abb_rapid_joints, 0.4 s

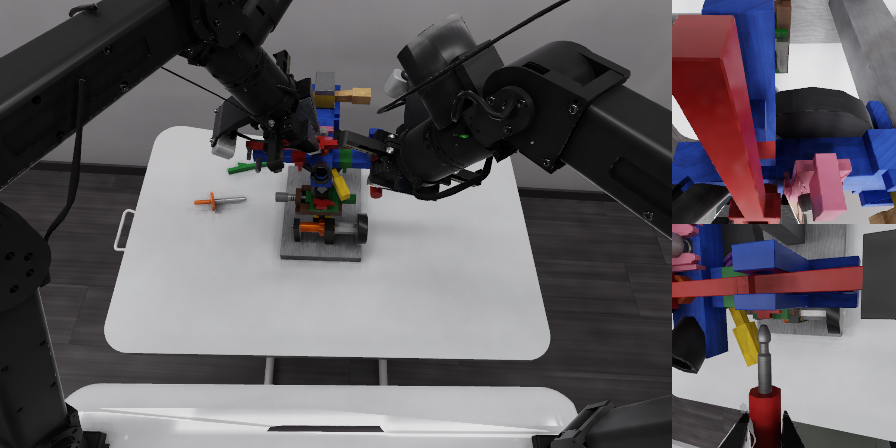R joints 37 90 83 -56 -6 42, 301 -63 263, 28 37 -89, -2 -92 -39, 14. L joints -29 115 113 -68 22 -122, 369 18 250, 5 -48 -87, 100 0 5, 21. Camera 0 -1 700, 48 -2 -88, 1 -100 3
T_ROB_R: MoveAbsJ [36.8,90.0,83.2,-55.6,-6.1,41.9], vmax, fine, tool0;
T_ROB_R: g_MoveTo 13.6;
T_ROB_L: MoveAbsJ [-29.1,114.8,112.9,-68.3,21.7,-121.9], vmax, fine, tool0;
T_ROB_L: g_MoveTo 21.0;

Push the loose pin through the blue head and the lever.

T_ROB_R: g_MoveTo 0.0;
T_ROB_L: MoveAbsJ [-32.6,109.9,110.3,-62.3,14.7,-123.1], vmax, fine, tool0;
T_ROB_L: g_MoveTo 0.0;
